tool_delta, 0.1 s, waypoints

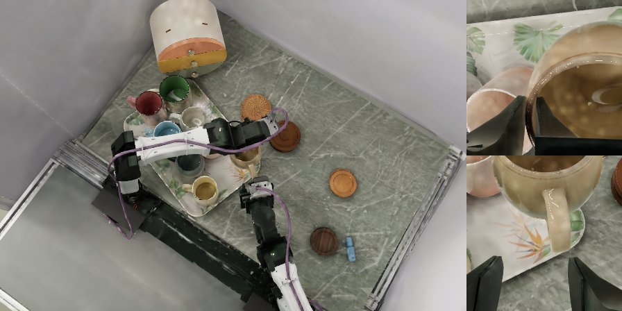R 58 1238 251, -20 31 93, 98 -1 21, 42. L 24 1255 400, 30 84 44, 50 26 -83, 6. Camera 1439, 0 96 26, 100 0 0

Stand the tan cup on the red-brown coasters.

R482511528511501496501 L499500501499499500494
